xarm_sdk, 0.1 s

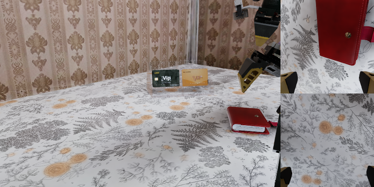R 266 -226 171, 17 7 -98, 34 -94 0, 94. L 144 47 80, 40 27 -88, -74 -47 -48, 81. Camera -8 536 228, 69 -65 -30, -69 -73 0
right.set_servo_cartesian([266.3, -225.8, 171.1, -179.7, -10.8, 20.0])
right.set_gripper_position(850)
left.set_servo_cartesian([143.9, 46.6, 79.7, -151.1, 0.8, -57.2])
left.set_gripper_position(731)

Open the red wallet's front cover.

right.set_servo_cartesian([266.1, -225.7, 171.1, -179.7, -10.8, 20.0])
left.set_servo_cartesian([148.5, 32.7, 46.9, -144.3, 1.1, -57.3])
